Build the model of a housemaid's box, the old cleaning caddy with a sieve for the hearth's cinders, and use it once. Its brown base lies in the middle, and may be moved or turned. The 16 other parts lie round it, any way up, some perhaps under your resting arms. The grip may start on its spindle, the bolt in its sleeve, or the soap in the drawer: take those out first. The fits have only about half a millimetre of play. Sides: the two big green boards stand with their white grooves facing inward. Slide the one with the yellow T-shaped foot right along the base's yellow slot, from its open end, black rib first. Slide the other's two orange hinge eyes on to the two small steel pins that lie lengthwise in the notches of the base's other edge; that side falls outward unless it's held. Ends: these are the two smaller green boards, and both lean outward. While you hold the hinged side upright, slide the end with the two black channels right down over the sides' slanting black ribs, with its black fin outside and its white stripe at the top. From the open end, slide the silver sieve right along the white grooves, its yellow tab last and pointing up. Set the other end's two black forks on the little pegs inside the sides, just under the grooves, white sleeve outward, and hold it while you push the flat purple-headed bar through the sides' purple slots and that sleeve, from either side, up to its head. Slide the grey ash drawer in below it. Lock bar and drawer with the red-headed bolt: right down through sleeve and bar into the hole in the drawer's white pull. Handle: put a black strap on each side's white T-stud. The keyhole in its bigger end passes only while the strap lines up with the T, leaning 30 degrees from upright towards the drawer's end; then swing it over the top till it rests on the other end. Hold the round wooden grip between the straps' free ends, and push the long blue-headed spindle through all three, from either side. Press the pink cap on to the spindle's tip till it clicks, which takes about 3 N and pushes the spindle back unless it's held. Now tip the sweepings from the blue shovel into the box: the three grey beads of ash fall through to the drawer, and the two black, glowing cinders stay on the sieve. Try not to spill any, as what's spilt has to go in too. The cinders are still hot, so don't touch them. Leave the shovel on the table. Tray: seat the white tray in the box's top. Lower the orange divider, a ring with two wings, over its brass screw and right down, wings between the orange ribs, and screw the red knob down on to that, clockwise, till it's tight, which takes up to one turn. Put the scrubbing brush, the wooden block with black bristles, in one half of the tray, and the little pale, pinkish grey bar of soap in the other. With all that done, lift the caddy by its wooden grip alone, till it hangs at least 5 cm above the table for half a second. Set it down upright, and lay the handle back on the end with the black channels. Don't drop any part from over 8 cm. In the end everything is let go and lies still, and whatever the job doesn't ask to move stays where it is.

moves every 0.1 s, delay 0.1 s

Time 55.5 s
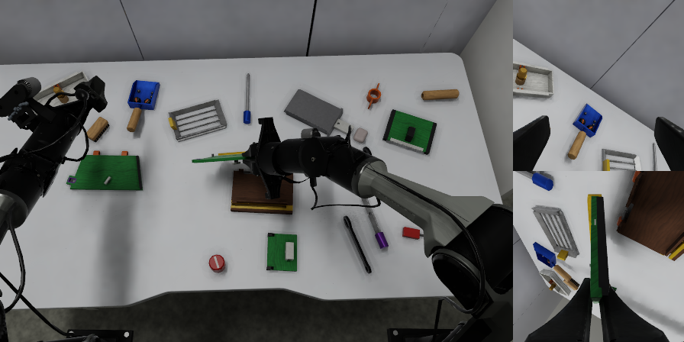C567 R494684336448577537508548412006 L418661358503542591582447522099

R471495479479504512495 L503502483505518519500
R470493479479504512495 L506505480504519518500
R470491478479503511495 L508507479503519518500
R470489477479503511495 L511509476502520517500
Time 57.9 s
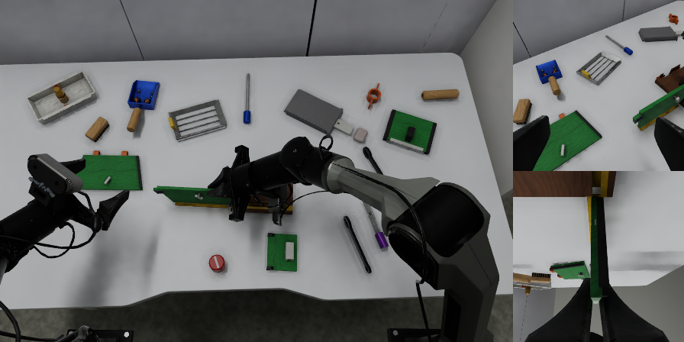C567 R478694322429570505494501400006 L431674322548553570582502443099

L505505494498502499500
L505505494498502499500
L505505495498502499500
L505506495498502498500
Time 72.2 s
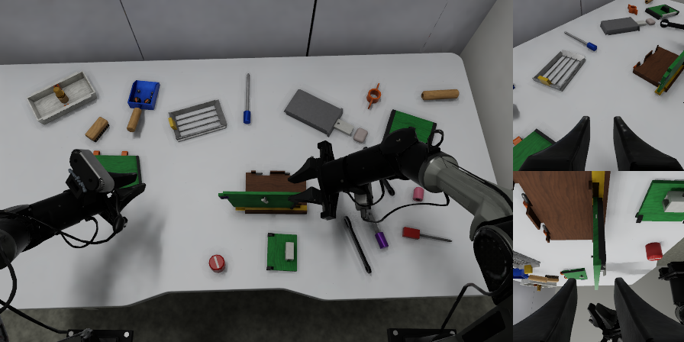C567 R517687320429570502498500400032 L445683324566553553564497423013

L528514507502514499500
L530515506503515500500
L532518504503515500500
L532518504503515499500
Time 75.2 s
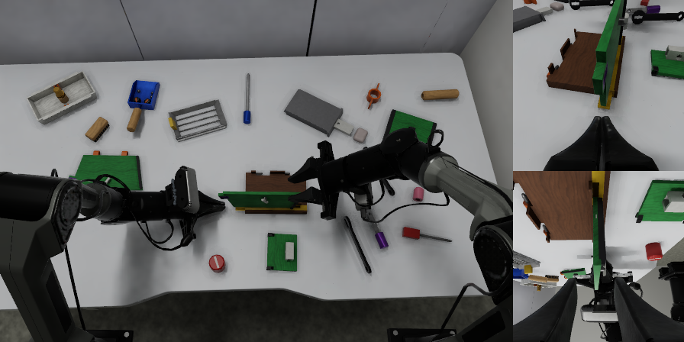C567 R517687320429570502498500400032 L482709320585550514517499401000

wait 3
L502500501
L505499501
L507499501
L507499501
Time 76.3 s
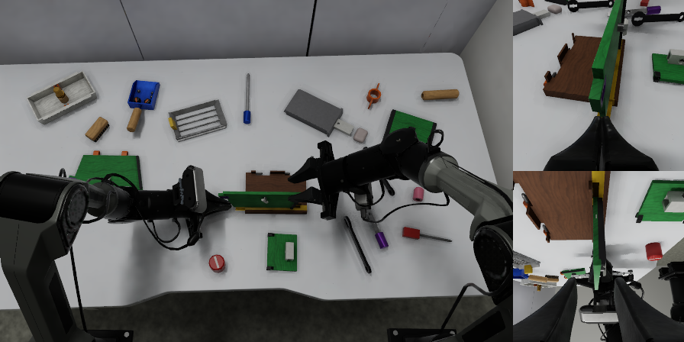C567 R517687320429570502498500400032 L485709320585551514516500401000

L507500500
L507500500
L507500501
L507500501
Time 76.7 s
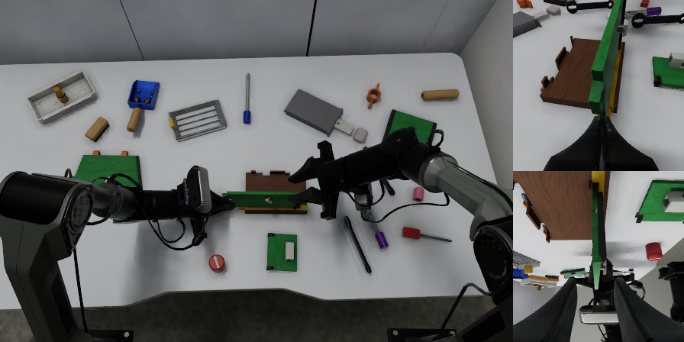C567 R517687320429570502498500400032 L488709321585551514516501401000

L508500501
L508500500
L508500500
L507500500
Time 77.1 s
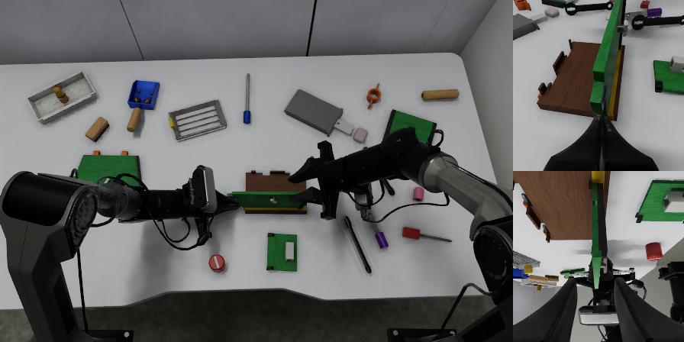C567 R517687320429570502498500400032 L490709321585551514515501401000

L507500501
L507500501
L505500500
L504499500
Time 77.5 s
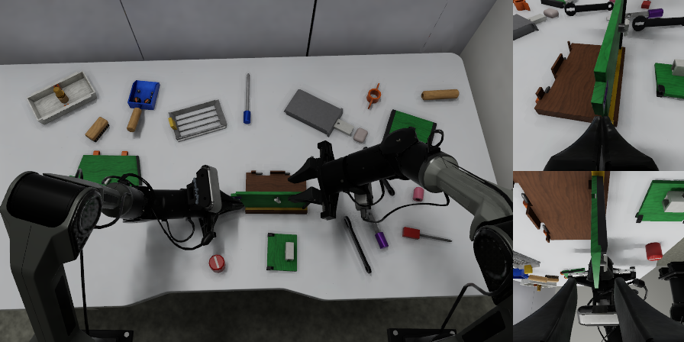C567 R517687320429570502498500400032 L492709321585551514516501401000

L503499500
L503499500
L503499500
L503498499
L503498499
L502498499
L502499499
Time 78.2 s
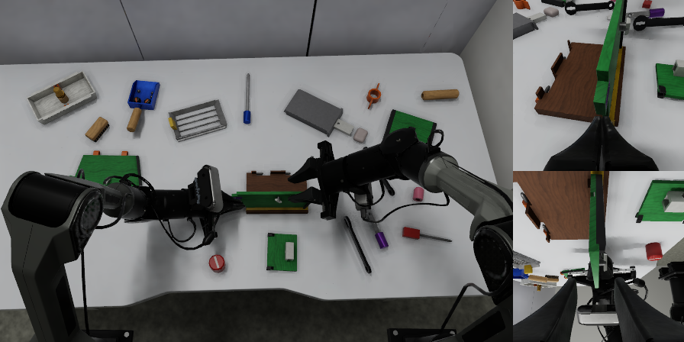C567 R517687320429570502498500400032 L492710321585552514516501401000

L502498500
L502498500
L502498499
L502498500
L490494500500501498540
L478489500499501498540
L482466501499501497540
L489446501499502497540
L494434502499499499540
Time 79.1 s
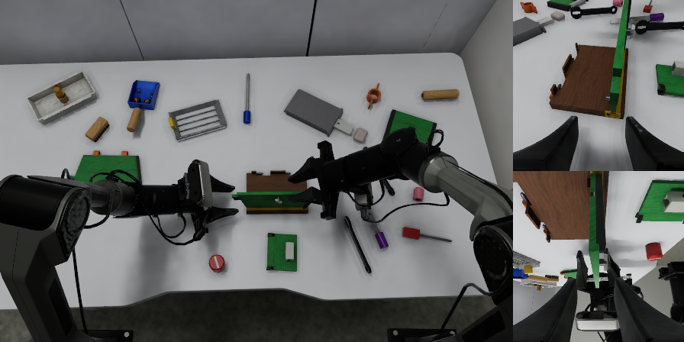C567 R517687320429570502498500400032 L488704322585550514516501401052

L492432505499495500538
L486445519499487502522
L481458531499481503508
L478476541499477502500
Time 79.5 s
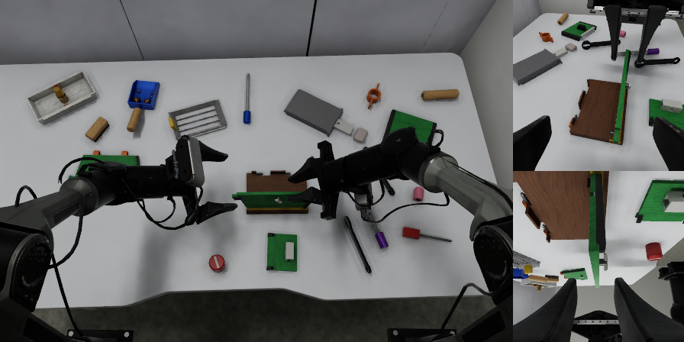C567 R517687320429570502498500400032 L487683325585549520522501402097

L476486544499475502500
L481494532499482501500
L479494533499481500500
L476494535499479499500
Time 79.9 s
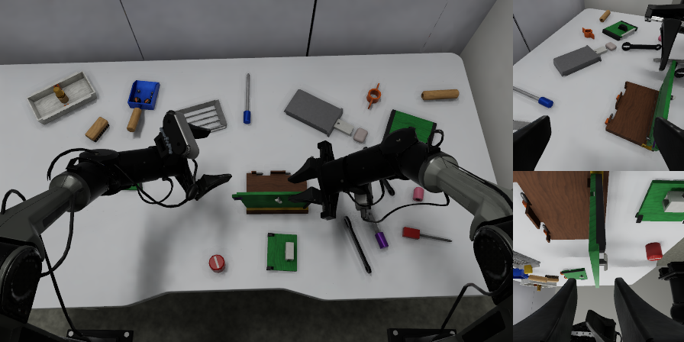C567 R517687320429570502498500400032 L481679337578551537543500409097

L480495528499483499500
L477496530499481499500
L473497532498479499500
L467497536497476499500
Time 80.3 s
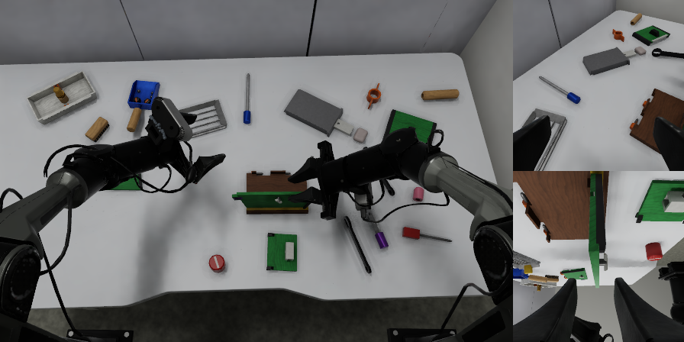C567 R517687320429570502498500400032 L476677346570551550558500419097

L463497536496474498500
L461498534496474498500
L461499532496474498500
L460499529495474497500
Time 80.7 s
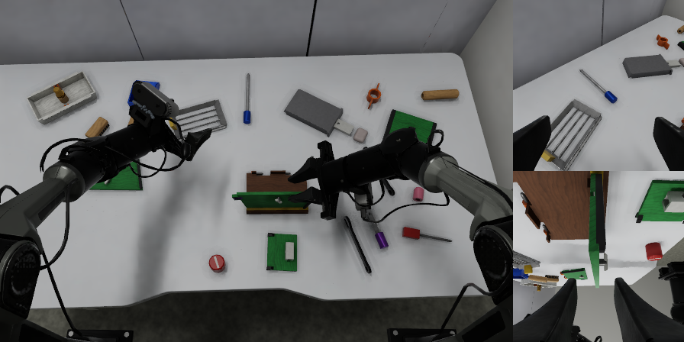C567 R517687320429570502498500400032 L466677356556552565577496436097

L459500526495474497500
L458500523495474496500
L457501520495474496500
L457502517494475496500
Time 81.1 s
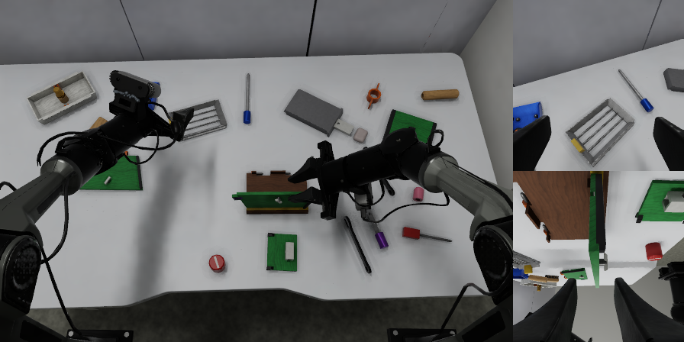C567 R517687320429570502498500400032 L455677364538554575591491459097

L457502515494475495500
L457503512494475495500
L458503510494475495500
L459504507493475495500
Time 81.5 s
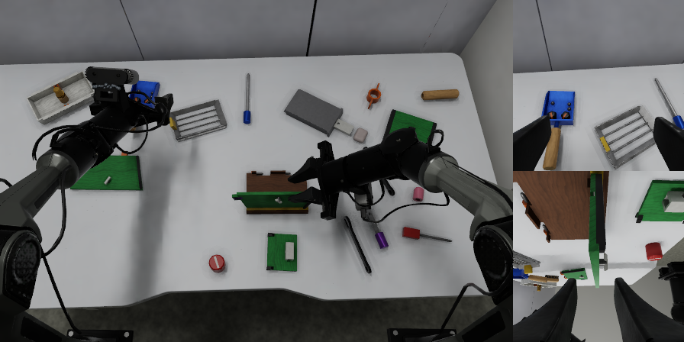C567 R517687320429570502498500400032 L443677369521557579598485485097

L460505504493475494500
L461506501493475494500
L461507499492476493500
L463507497492476493500
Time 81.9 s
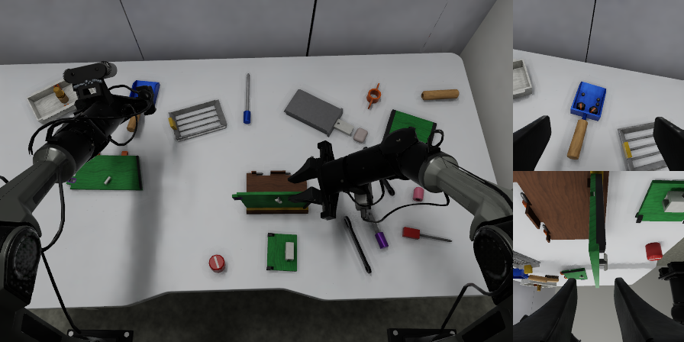C567 R517687320429570502498500400032 L432679370504563578597479512097

L464508494492477493500
L467508492492477493500
L469509490491477493500
L471509488491477492500
